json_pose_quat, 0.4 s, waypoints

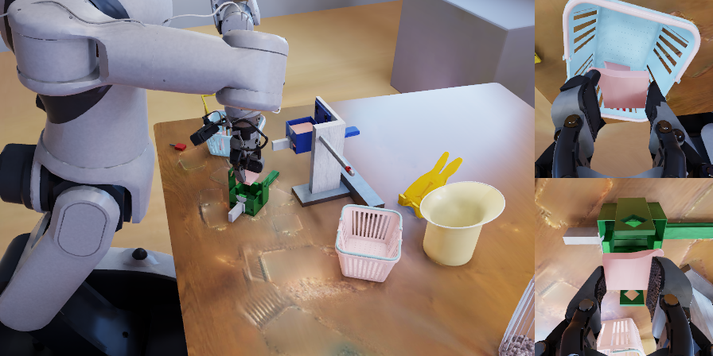R 268 31 95, 1 0 -100, 51 86 0, 39. L 251 284 126, 0 2 -100, -1 -100 -2, 40. Camera 282 -989 822, 3 81 -59, 100 -3 0
{"right": {"position": [0.268, 0.031, 0.095], "rotation": [0.004, 0.263, 0.965, 0.001], "gripper": 0.039}, "left": {"position": [0.251, 0.284, 0.126], "rotation": [0.011, -1.000, 0.006, 0.002], "gripper": 0.040}}

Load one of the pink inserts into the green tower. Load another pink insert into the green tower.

{"right": {"position": [0.268, 0.033, 0.085], "rotation": [0.005, 0.262, 0.965, 0.002], "gripper": 0.026}, "left": {"position": [0.252, 0.283, 0.126], "gripper": 0.026}}
